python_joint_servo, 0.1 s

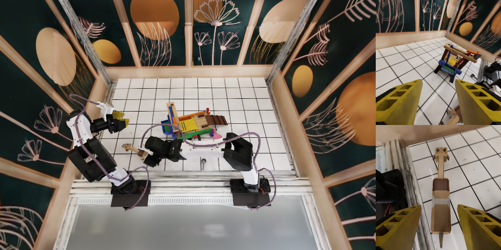R joints 77 114 83 -17 4 4, 141 205 112, 22 64 -74, 94 -34 0, 62. L joints 37 84 67 -78 71 79, 281 316 241, 53 -78 -32, -74 -62 27, 54. Camera -182 3 951, 51 1 -86, -1 -100 -1
right.servo_j([1.348, 1.981, 1.448, -0.294, 0.064, 0.071])
right.gripper.move(0.062)
left.servo_j([0.641, 1.466, 1.165, -1.355, 1.242, 1.376])
left.gripper.move(0.054)

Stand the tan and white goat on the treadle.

right.servo_j([1.345, 2.004, 1.466, -0.264, 0.070, 0.073])
left.servo_j([0.643, 1.493, 1.165, -1.310, 1.308, 1.340])
